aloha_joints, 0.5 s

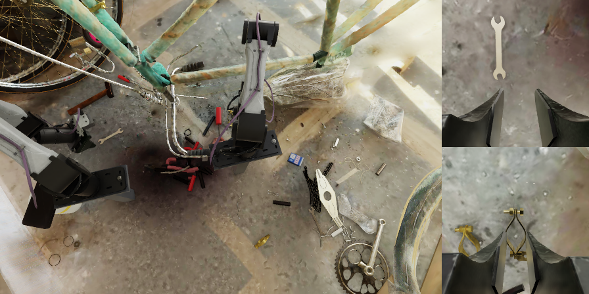R joints -20 169 33 79 6 8, 232 -328 37, 48 -29 -83, -51 -86 1, 23. L joints 36 142 50 -11 34 110, 234 316 106, 18 -56 -81, -94 -33 2, 39. Camera -179 -111 988, 29 -7 -96, -24 -97 0
[0.630, 2.477, 0.873, -0.192, 0.599, 1.924, 0.45, -0.349, 2.943, 0.573, 1.384, 0.107, 0.145, 0.27]

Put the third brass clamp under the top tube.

[0.630, 2.477, 0.873, -0.192, 0.599, 1.924, 0.45, -0.367, 2.966, 0.626, 1.368, 0.093, 0.125, 0.00]
